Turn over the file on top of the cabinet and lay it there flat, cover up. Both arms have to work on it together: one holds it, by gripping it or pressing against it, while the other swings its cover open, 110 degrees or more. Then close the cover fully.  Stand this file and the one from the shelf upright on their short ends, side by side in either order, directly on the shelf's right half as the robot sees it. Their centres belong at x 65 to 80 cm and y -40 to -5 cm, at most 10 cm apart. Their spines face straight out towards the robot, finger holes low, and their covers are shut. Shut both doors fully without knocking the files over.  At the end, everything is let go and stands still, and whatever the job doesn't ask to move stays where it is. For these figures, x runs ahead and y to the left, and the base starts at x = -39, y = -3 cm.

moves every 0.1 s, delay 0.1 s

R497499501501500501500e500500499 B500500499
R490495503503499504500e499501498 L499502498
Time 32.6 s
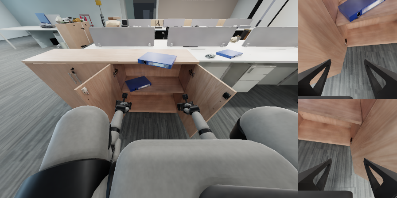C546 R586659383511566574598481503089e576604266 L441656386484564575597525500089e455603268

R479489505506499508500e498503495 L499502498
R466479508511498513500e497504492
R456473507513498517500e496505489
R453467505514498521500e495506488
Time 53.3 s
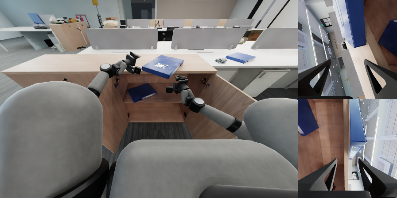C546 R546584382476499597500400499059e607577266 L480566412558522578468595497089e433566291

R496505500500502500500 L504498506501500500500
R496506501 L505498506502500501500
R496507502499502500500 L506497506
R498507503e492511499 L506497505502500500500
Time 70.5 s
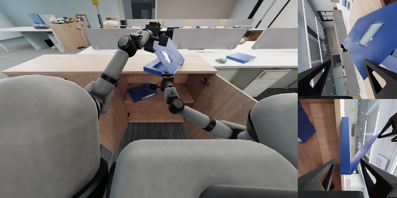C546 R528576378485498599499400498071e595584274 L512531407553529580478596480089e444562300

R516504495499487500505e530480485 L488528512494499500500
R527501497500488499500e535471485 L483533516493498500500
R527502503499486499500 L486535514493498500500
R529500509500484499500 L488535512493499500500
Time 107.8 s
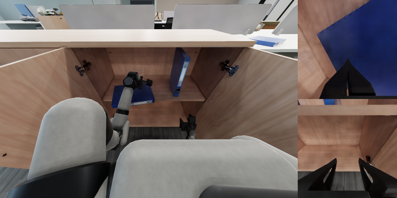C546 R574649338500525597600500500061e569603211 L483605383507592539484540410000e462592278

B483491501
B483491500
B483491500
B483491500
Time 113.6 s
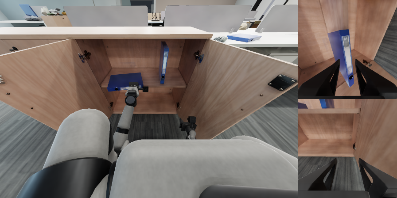C546 R572654342500526597600500500061e568608216 L468612392490550586498587450045e461608263

L487512502517493500516
L486510502517492500511
L485510502517492500516
L483509502517492501510
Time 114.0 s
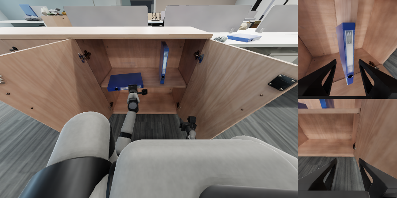C546 R572654342500526597600500500061e568608216 L464614394483526595501596474065e465609260

L486510504515494501511
L491510505511496500507
L493509506508497499500
L494502506507498500500
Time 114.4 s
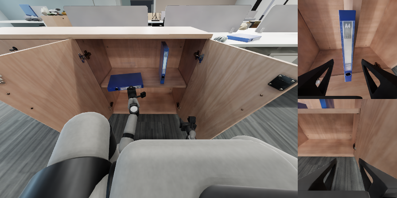C546 R572654342500526597600500500061e568608216 L460619395477510597500600490075e469609261

L496502506506499500500
L497504506505499500500
L498505507504499500500
L498503507504500500500
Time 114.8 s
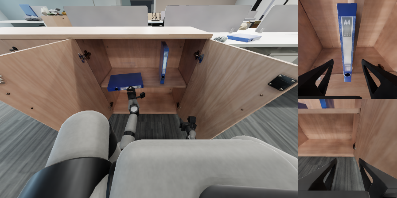C546 R572654342500526597600500500061e568608216 L459620396475502597499600497075e470609264

L499501505
L499501502
hold
hold
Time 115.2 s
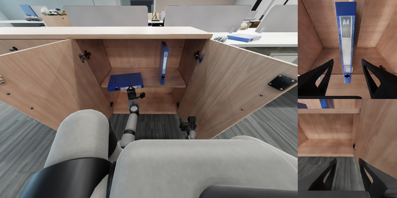C546 R572654342500526597600500500061e568608216 L458620397476500597498600500075e470607268

L497500510
L494500518
L492497525500500499493
L493495527501500499493
L494496524501500499493
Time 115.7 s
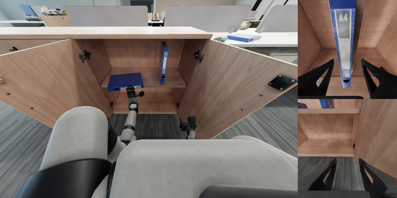C546 R572654342500526597600500500061e568608216 L456621405475501597499600499068e470604274

L495496521
L498497512500500500460
L500498505500500500460
L501499501500500500460
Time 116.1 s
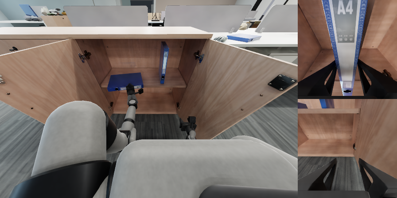C546 R572654342500526597600500500061e568608216 L454620410475500597499600499039e470600281

L500501500500500500462
L500501500500500499462
L500501500500500499462
L501489501
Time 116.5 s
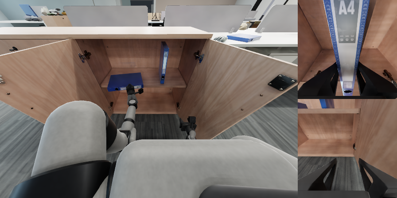C546 R572654342500526597600500500061e568608216 L454620410475500597499600499039e470600281

L501476501500500498490
L499466505502502491490
L500459509504504485490
L499458511504505483490
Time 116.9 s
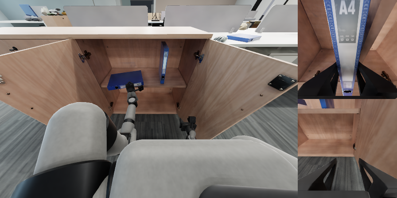C546 R572654342500526597600500500061e568608216 L455611412479504598512599499039e470601279

L498459511504504482490
L500460512504505481490
L503456514504505481490
L502455514504504481490
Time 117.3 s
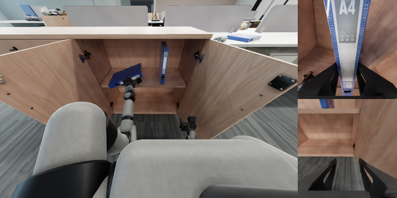C546 R572654342500526597600500500061e568608216 L454599416485507599538593499039e472600281

L503456514504504481490
L505460515504505481490
L505462515504505481490
L506464514503505481490
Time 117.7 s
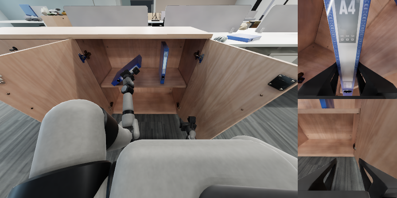C546 R572654342500526597600500500061e568608216 L455586421492508599561579498039e475597286

L507467514502505481490e505486516
L507470513501505480490e505486516
L506473512501505481490
L507476511501504481490
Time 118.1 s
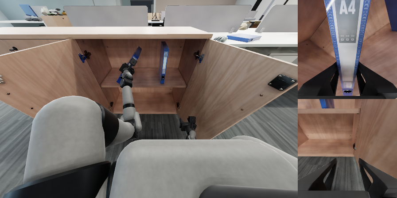C546 R572654342500526597600500500061e568608216 L457577425501508600580559495039e478591292

L511478511500505480490
L513480511500505480490
L514480510500505481490
L517484508499505481490
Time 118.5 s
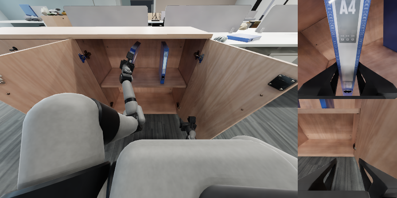C546 R572654342500526597600500500061e568608216 L460573429508509599593535489039e482586296

L518487506499505482490
L514490505500504488490
L512492504500503491490
L509493503500503491490
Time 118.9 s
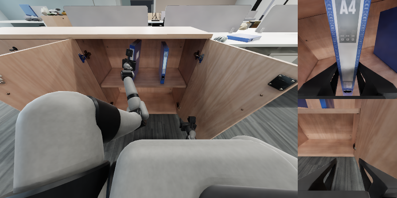C546 R572654342500526597600500500061e568608216 L465571430514510598597517484039e486583299

L510492503500503491490
L511491503501503492490
L509491503501502494490e496499502
L509492503501502494490e495499502
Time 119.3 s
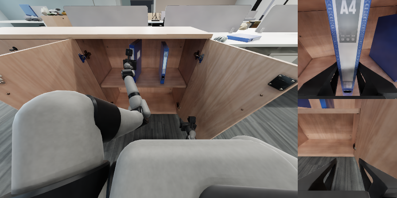C546 R572654342500526597600500500061e568608216 L468571431519508598598505481039e487581300

L507493503500502494490
L503492502500501496490
L501492501
L501492501
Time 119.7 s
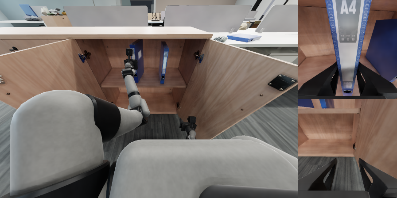C546 R572654342500526597600500500061e568608216 L470571432520509597598500480038e487581300

L501492501
L501492501
L501492501
L501493501
L500496500
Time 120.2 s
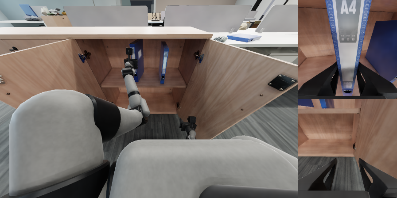C546 R572654342500526597600500500062e568608216 L470570432521508598598500479038e487580300

hold
hold
hold
hold
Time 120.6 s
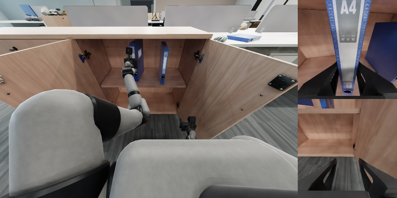C546 R572654342500526597600500500062e568608216 L470569432520508598598500479038e488580300

hold
L512502500500498500490
L525502501500496500490
L538504501500496501490
L541504501500496500490e510505495
L539505500500495500490e506505496
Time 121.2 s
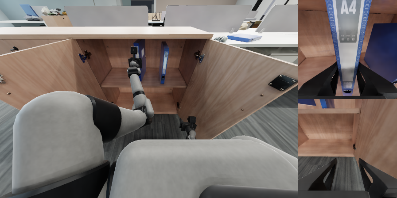C546 R572654342500526597600500500062e568608216 L482568432514506599599500486038e492580299

L523508500
L520511500498497501490
L528510501498495501490
L541506501499495501490e505497501
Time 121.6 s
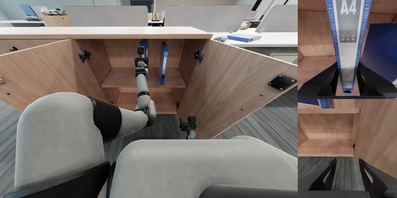C546 R572654343500526597600500500062e568608216 L490570432508508599600500492038e494580299

Re506500501 L531500500e497499502
Re506500501 L526499500501498501490
L524502501501494502490
L535505501500495502490
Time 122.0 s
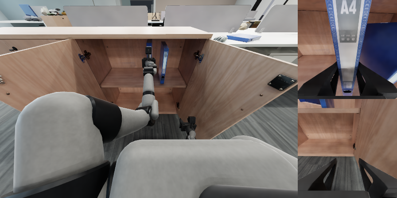C546 R572654342500526597600500501062e569608216 L501570433502508600600499498038e496577300

L535506501501498501490e505488506
L523506502e499490506
L512511503
L503519502
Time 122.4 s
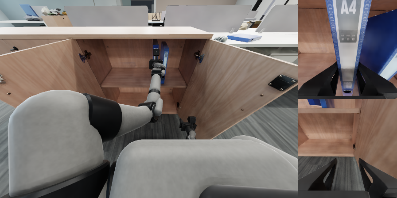C546 R572654342500526597600500500062e569608216 L514573433502507600600499498038e499574301

L498514501499499502522
L498505500500499502522
L498503500500499502521
L498508499499499501505
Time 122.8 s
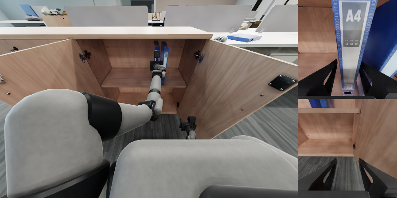C546 R572654342500526597600500500062e569608216 L514574434501506600600499499059e499573302

L498510499
L498510499
L498508500
R503489499502502500489 L499505487
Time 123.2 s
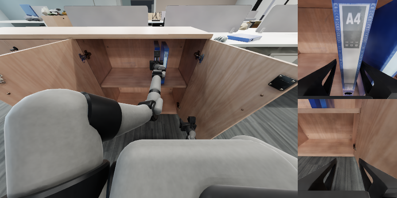C546 R572654342500526597600500500062e569607216 L514574434500506600600499500059e499575300

R506477499503505500489 L500504475
R508466499504506499472 L496507467499500502500
R510465498503507499479 L489514467497500505500
R510467496503507500489 L487515467497500506500
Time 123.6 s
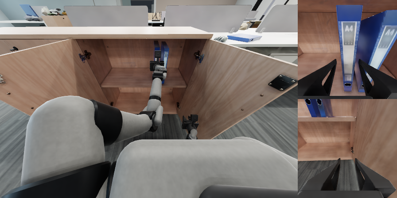C546 R575642342507520598600499493027e568607213 L513572423500505600600502500059e497585294

R510467496503507500483 L484513477497501509500
R511466497503508500482 L482513486496502512500
R509467498504508500490e480502494 L480513492496502513500
R508472498503506500493e478503496 L477509491496503516500
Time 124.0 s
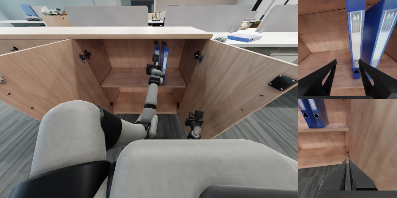C546 R578628342516515598599501484008e566606211 L505576416499509600599516499059e491593287

R508478497502505499492 L475510489496504519500e476513491
R505487498501503499500 L469510487497502519500e472514489
R503496499 L468514485496502517500
R503502498e486502499 L477518488496502513500
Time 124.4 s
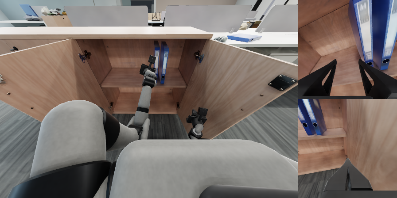C546 R579622341520513597598501480000e561607210 L493577411499513599592539495059e481597284

R502501499e484503499 L476517488497501511489
R501501499 L474516486497501511489
L468517484498501513494
L480516490498501508500
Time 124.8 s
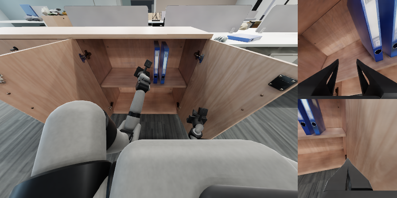C546 R580622341521513597598501479000e558607210 L484581406498515599584553493048e470601280

L478517489498500506490
L476514487499501507490
Re489502500 L467516484499500509494
Re489502500 L479517489498500506500
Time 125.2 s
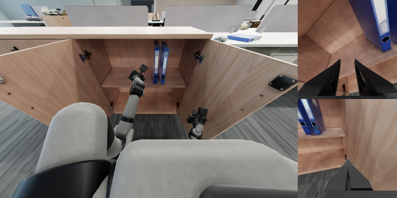C546 R580622341521513597598500479000e558607210 L473586402496515599579561494037e462603274

L482516488499501505489
L477514486500501507489
L467518483499500508493
L481518488498501505500
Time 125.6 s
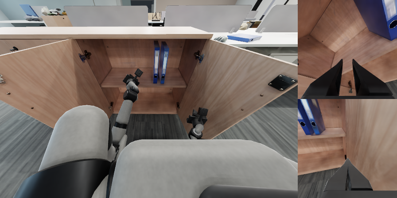C546 R580622341521513597598500478000e556607210 L463590397494515599573568494026e456604267

L482515488498501505489
L478514486499501506489
L469517483500500507494
L482518488498501504500
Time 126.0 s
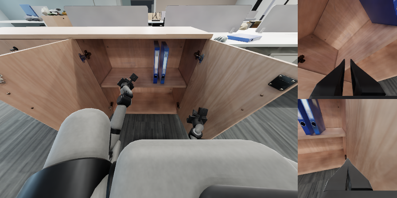C546 R580622341521513597598500479000e556607210 L453594392492514599567574495014e451605260

L484516486498500503494
L478511483500500504494
L471513480500499506500
L483516486498500503500
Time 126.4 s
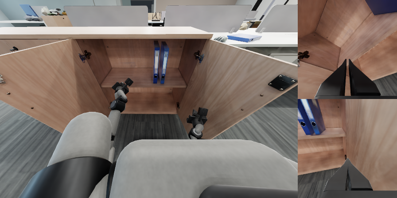C546 R580622341521513597598500479000e555607210 L444598386490513599562578496006e447606253

L485513484498499502500
L480509480500499502500
Re495501500 L472510475500498503500
Re495501500 L484514483e492499482
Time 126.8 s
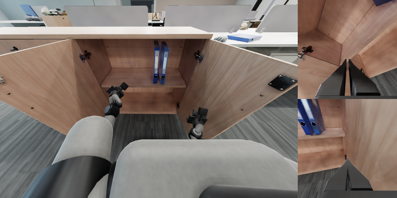C546 R580622341521513597598500479000e555607210 L435601379488513598559581497006e445606246

L486511481498498501494e494499482
L482505477499497500494
L475507471499496500500
L487512481
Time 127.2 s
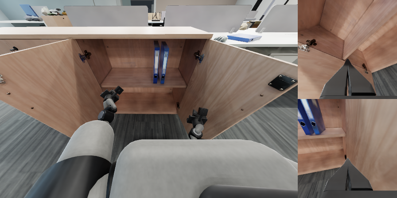C546 R580622341521513597598500478000e554607210 L427603371482513598558581499000e444606238

L490510483499499500500
L489505483500498500500
L485505481
L490508484499498498500
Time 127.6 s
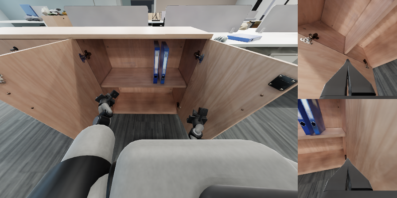C546 R580622341521513597598500479000e554607210 L422605364480514597557582501000e445606232

L492505487
L497503492
L496503494500499499500
L497503494
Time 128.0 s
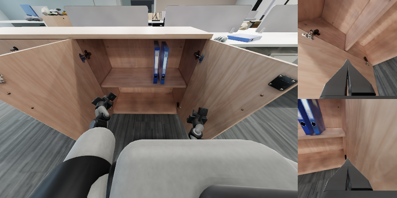C546 R580622341521513597598500479000e554607210 L419605361478514597557582501000e445605228

L496503493
L496504493499499499500
L497504494
L496503494
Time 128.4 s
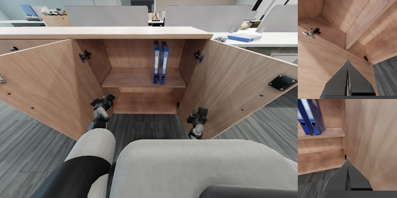C546 R580622341521513597598500479000e554607210 L417605358477514596557582502000e446605226

L497503495
L500504497
L502503499
L502502500
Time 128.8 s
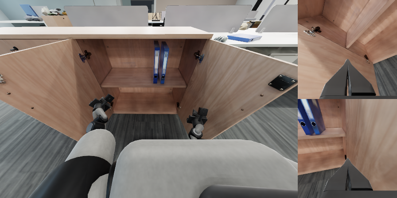C546 R580622341521513597598500479000e554607210 L416606357476514596557582502000e446605225

L502502499
L502502499
L501503500
L500502500
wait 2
B496503500
B492507500
B489510500
